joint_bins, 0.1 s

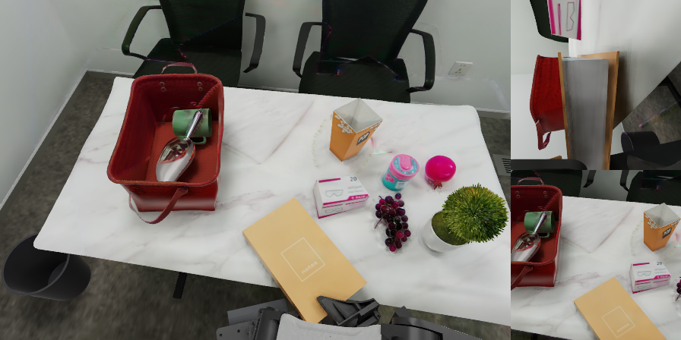R joints -117 136 61 -85 -45 -76, 27 -145 17, 93 27 -24, -23 -7 -97, 74. Camera -70 31 821, 52 -11 -84, -21 -98 0

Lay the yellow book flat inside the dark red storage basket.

129 127 127 129 127 128 254
